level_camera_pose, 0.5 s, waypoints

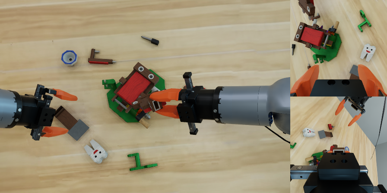R 23 501 142, -84 52 17, -29 -68 67, 26. L -167 536 127, 53 84 13, -30 33 -89, 65. Camera 756, 0 95 30, 100 0 0
R506625286416552517471432567026 L458634282553584513470533411065

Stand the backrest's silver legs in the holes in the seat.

R505626303425557532512464593011 L458634282553584513470533411067
